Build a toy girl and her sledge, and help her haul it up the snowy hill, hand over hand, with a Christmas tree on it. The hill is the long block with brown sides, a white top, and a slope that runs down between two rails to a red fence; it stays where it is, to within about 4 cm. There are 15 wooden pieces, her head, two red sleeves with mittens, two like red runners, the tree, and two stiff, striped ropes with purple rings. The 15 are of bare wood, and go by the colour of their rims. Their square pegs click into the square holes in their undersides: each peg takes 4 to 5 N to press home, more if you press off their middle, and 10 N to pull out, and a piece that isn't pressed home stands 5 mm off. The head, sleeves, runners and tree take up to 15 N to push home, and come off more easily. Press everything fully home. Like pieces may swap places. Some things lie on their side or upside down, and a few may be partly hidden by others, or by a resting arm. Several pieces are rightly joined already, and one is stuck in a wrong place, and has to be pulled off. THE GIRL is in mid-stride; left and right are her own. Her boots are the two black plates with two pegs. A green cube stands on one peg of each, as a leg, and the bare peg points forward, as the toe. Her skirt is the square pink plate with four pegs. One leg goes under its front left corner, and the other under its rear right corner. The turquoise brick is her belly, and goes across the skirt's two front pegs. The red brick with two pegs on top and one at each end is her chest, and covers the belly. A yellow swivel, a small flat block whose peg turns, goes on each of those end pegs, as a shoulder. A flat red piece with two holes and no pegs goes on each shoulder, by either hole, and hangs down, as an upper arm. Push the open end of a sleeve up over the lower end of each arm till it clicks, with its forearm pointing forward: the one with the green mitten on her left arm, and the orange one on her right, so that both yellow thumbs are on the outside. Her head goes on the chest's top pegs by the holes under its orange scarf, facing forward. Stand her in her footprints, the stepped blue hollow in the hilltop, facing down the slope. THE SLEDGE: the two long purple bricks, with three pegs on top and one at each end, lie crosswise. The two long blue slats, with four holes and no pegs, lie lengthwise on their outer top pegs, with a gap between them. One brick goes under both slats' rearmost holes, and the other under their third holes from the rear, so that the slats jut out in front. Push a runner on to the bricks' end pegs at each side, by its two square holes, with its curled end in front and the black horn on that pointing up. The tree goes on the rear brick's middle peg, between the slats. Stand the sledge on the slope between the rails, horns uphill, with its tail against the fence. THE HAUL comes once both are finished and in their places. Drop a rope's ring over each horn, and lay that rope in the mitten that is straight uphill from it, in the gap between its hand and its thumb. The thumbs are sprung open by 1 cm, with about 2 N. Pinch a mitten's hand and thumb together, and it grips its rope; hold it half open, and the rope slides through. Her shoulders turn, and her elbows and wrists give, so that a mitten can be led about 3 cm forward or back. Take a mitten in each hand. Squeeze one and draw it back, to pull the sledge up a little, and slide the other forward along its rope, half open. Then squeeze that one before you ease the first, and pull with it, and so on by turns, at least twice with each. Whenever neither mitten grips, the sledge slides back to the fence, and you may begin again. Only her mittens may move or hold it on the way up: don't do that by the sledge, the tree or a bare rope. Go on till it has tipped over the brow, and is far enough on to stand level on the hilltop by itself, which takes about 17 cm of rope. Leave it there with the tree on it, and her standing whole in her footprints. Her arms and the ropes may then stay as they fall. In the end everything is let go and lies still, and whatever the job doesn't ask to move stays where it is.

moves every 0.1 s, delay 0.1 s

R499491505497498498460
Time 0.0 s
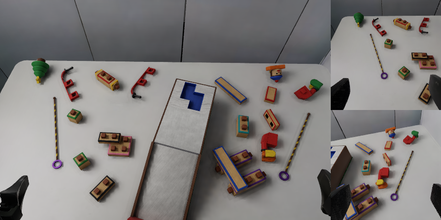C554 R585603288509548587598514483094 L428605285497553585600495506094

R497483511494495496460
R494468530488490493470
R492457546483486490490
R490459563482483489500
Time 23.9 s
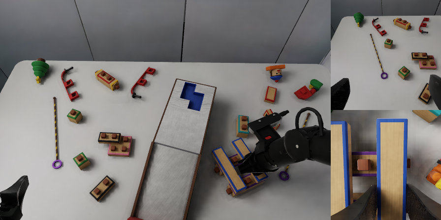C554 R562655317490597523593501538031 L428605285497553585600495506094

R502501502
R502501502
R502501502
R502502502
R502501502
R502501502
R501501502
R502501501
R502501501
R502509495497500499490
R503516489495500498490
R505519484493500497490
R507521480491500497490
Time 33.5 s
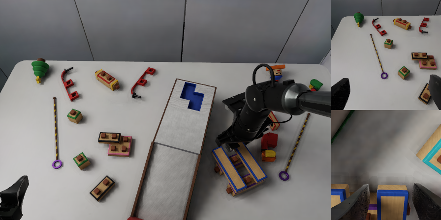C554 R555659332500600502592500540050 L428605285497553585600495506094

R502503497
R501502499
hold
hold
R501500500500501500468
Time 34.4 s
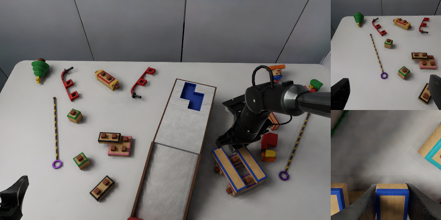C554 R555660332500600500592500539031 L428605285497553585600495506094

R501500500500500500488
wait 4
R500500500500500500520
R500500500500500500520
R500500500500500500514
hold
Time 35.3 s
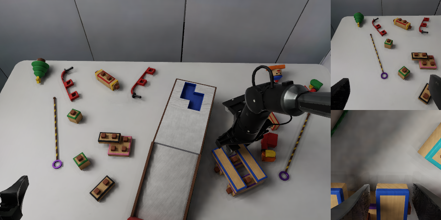C554 R555660331500600500592500539049 L428605285497553585600495506094

hold
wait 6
R500499500 L502492505496503503500
R500497500 L504483510493505506500
R500494500 L506467528486512512500
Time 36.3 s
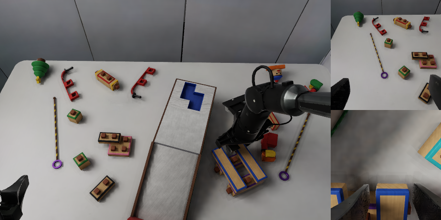C554 R555660331500600500592500539049 L428604286497555583600497505094

R500490500 L508455545481518516500
R500487500 L506457563480522516500
R499484501 L504464573481523514500
R499483501 L500479578483523511500
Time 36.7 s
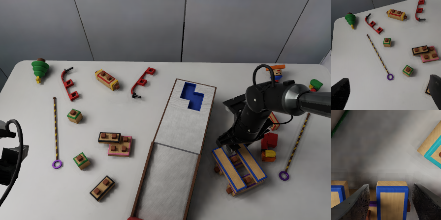C554 R555658331500600500592500539049 L430591301499571571598514487094

R499482501 L497490580484523508500
R501482500 L493504579485522507500
R501482499499500499500 L490512578486521505500
R503483496 L487523575488520503500
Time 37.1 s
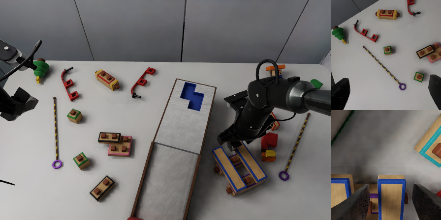C554 R555654331500600500592500539049 L429589327507583555589520459094

R504483493497500499500 L485530573489519502500
R507485490496500498500 L484537567491519501500
R509487487495500497500 L484542564491518500500
R510489486495500497500 L483550559492518498500
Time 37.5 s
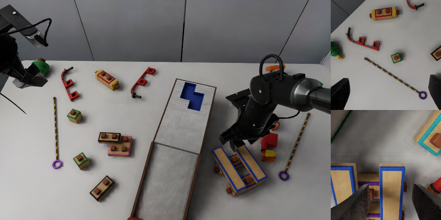C554 R556651329501600496592500539049 L424600351514590541578516439094

R511490485495500497500 L483554555493517497500
R512492483494500496500 L483559548494517497500
R513494481493500496500 L483562544495516496500
R514494480491500495500 L485566539495515496500
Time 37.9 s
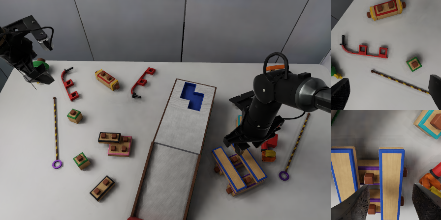C554 R558648324504599491592500539049 L418620370522593530565509425094

R514494481491500494500 L487569536496515495500
R509496488491500494500 L493567533497512495500
R504499496492500495500 L499563531497510495500
R500501501495500496500 L505544525499506496500
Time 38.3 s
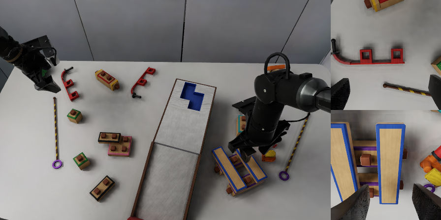C554 R561648319508598481592500539049 L413644382529593521554502416094

R498502503497500497500 L509527520500504497500
R499500502 L509509511500502498500
L509500507
R501499497 L506496502
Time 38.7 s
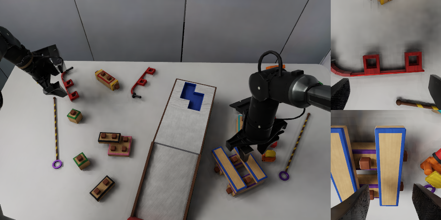C554 R561649320510597478592499539049 L413654387530593519551501414094

R501500494497499499500 L504495499
R501500494 L503496498
R502500495 L504497499
R502500495 L504497499
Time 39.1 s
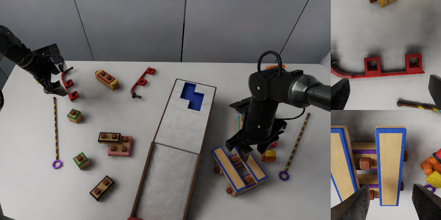C554 R561649320510597478592499539049 L414653387531593519550501414094

R502500495 L504497499
R502500495 L504498499
R501499496 L505497499
R501499496 L505497499
R501499497 L505498499
R501499498 L504497499
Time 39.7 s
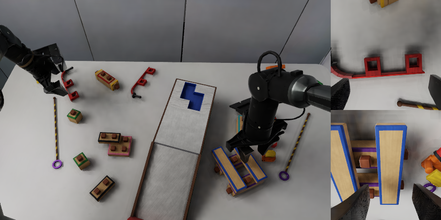C554 R561649319511597477592499539049 L414653387531593519550502414094

R501500498 L504497499
R500499498 L504497499
R500499498 L505497499
R501499498 L505498499
R501500498 L504498500
L503498500
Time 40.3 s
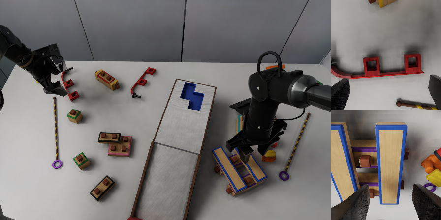C554 R561649319511597477592499539049 L414653387531593519550501413094

R500499498 L503498500
R500499498 L503498500
R501499498 L504498500
R501499498 L504498500
R500499498 L503498500
R500499498 L503498500
R501499498 L503499500
R501499498 L503499500
R500499498 L503499500
R501504496 L505504500501500497500
R502509495 L507509500501500496500
R502516493 L509517500501501496500
R502521494 L509522502501501497500
R502523495 L509524504
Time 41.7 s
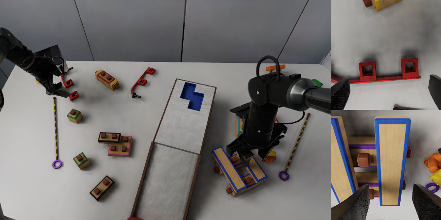C554 R562652317511596476592499539049 L416655387534592519550499413094

R502522496 L509524505
R501517498 L508519505
R501512499 L508514504
R500506501 L505508502
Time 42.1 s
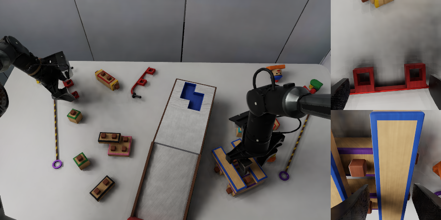C554 R562658315511596475592499539049 L418662388535592519550499413094

R500503501 L503505501
L502504501
L502503500
L502503500
L502503500
L502503500
L502503500
L502503500
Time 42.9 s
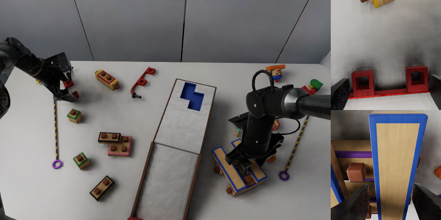C554 R562659316511596476592499539049 L418663388535592519550499413094

L502503500
L502502500
hold
hold
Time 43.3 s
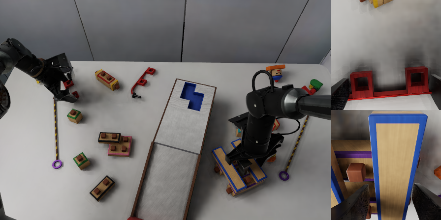C554 R562659316511596476592499539049 L418663388535592519550499413094

hold
hold
R500500500500500500468 L500500500500500500480
R500500500500500500468 L500500500500500500480
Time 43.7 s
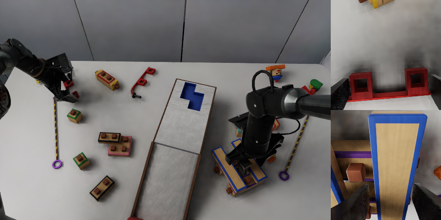C554 R562659316511596476592499539049 L419663388536591519550499413094

R500500500500500500482 L500500500500500500487
R500500500500500500488 L499500500500500500487
R500500500500500500488 L500500500500500500487
R500500500500500500488
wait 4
R500498500 L500491500
R500495500 L500483500
R500489500 L490467506505494512490
R500483500 L481452511510489525490
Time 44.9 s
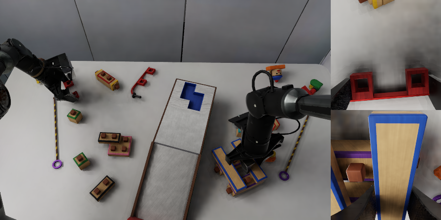C554 R562659316511596476592499539031 L419663388535592519550499414088

R500475501 L478438520523488536490
R499469502502500501490 L480433527533489541490
R497467504505500504490 L500427527541498535490
R496467505507500506490 L519421526544506528490
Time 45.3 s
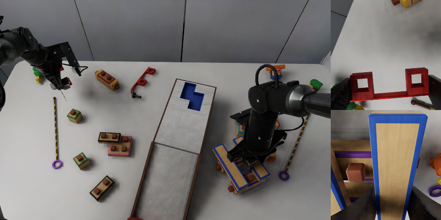C554 R563654315511597476592499539031 L415647393499591542552537423088

R495468506509500508490 L541422518542515518490
R493468507511500509490 L556424511539520511490
R492468508513501511490 L566432499534524504490
R492468508514501512490 L570440491529525501490
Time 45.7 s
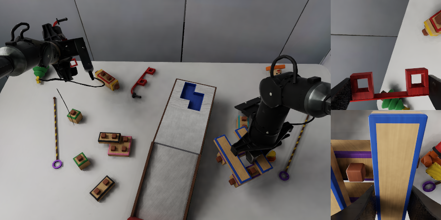C554 R561645318505599487591501540031 L428627397493564577531574441088

R494478506511501509490 L550457492520519499490
R492479507512500509490 L552463484516521497490
R489478507513500510490 L560465476515524495490
R485475507516501513490 L569466463514527493490
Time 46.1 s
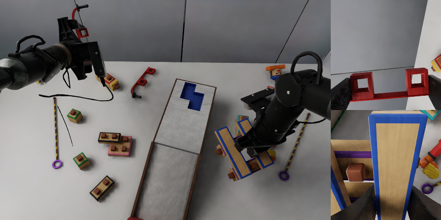C554 R560639319497600498591503541031 L445616392513546588520585452088

R482475507517501514490 L576466456513530492490
R479476506517501514490 L574471448510531491490
R476476506517501514490 L570475443508531491490
R474477505516501515490 L565481437505531491490
